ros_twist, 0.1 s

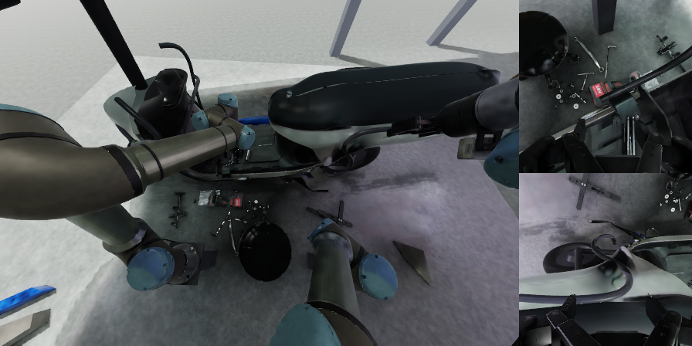R 374 -409 790, 48 -1 -88, -1 100 -2, 88. L 488 172 458, -26 11 -96, 36 93 1, 67. Camera 65 1 1120, 46 2 -89, 3 -100 -1

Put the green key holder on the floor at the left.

right_twist: {linear: {x: 0.000, y: 0.000, z: 0.000}, angular: {x: 0.00, y: 0.00, z: 0.00}}
right_gripper: {position: 0.088}
left_twist: {linear: {x: 0.255, y: -0.017, z: -0.064}, angular: {x: 0.00, y: 0.00, z: 0.00}}
left_gripper: {position: 0.067}
